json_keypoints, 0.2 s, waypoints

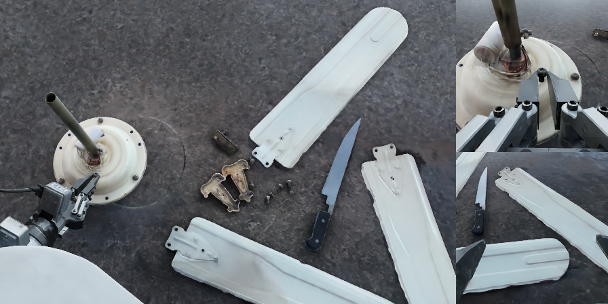R 289 -200 208, 79 15 -60, 16 -99 -3, 101. L 230 398 111, 88 14 -46, 18 -98 4, 10. Camera 111 -15 1172, 28 21 -94, 60 -80 0
{"right": {"points": [195.1, -217.9, 279.7, 279.5, -140.5, 209.2, 299.2, -260.2, 205.8]}, "left": {"points": [124.3, 381.3, 165.9, 232.2, 383.9, 111.4, 226.9, 413.0, 110.4]}}

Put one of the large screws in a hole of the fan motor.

{"left": {"points": [103.3, 411.1, 161.4, 211.8, 425.7, 111.4, 207.5, 445.2, 111.6]}}
